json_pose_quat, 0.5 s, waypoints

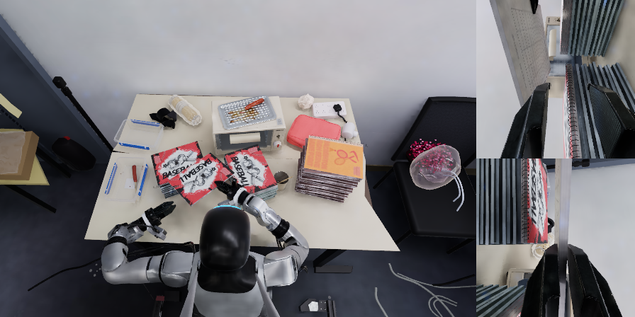R 294 57 182, 52 84 -15, 19 6 98, 5. L 228 223 124, 60 -80 1, 1 -1 -100, 31. Camera -113 -44 1037, 51 3 -86, 4 -100 -2
{"right": {"position": [0.294, 0.057, 0.182], "rotation": [0.139, 0.255, 0.714, 0.637], "gripper": 0.005}, "left": {"position": [0.228, 0.223, 0.124], "rotation": [0.225, -0.223, 0.667, -0.675], "gripper": 0.031}}

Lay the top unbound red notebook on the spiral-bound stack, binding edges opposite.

{"right": {"position": [0.341, 0.135, 0.170], "rotation": [0.221, 0.323, 0.699, 0.598], "gripper": 0.000}, "left": {"position": [0.245, 0.275, 0.106], "rotation": [0.334, -0.332, 0.619, -0.629], "gripper": 0.032}}
